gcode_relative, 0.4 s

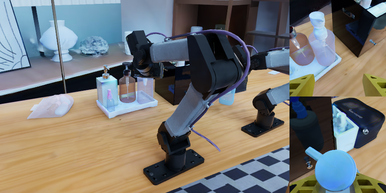R 233 -282 137, 70 -53 -47, -61 -79 0, 23. L 302 130 213, 64 -60 -47, -68 -73 2, 54. Camera -445 618 503, 78 -48 -41, -53 -85 0

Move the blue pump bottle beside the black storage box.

T1 G91 G1 X1.0 Y-1.0 Z20.6 A0.1 B-0.3 C-0.6 S0.0
T2 G91 G1 X0.0 Y0.0 Z0.0 A0.0 B0.0 C0.0 S53.3
